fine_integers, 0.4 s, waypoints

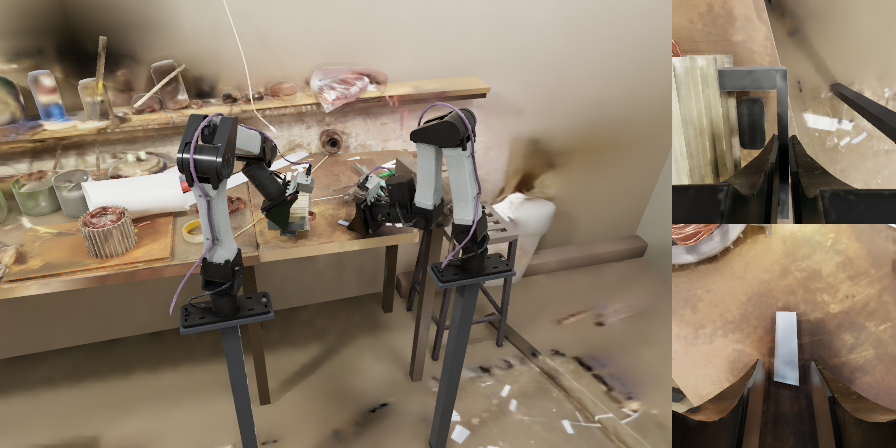R 265 -70 18, 69 66 -31, 69 -72 0, 33. L 223 133 74, -17 -54 -83, -96 28 2, 7. Camera -859 257 817, 80 -19 -57, -24 -97 0
26450,-6980,1797,-20742,-8369,-15114,3271,22267,13275,7370,15805,-20824,4616,654

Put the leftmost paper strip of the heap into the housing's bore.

26043,-7314,1503,-20845,-8548,-14929,0,22259,13277,7355,15859,-20766,4583,0
